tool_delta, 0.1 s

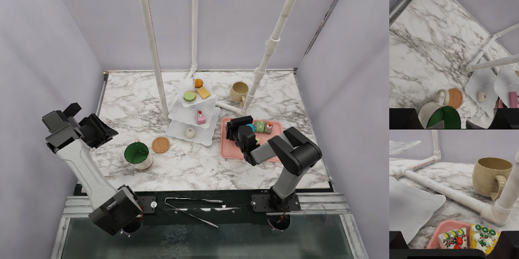R 183 932 530, -22 33 92, 97 1 23, 42. L -307 718 373, 22 69 69, 77 -56 32, 32. Camera 961, 0 87 49, 100 0 0

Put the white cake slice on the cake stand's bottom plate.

R497501500500499499499 L500500500500500500501
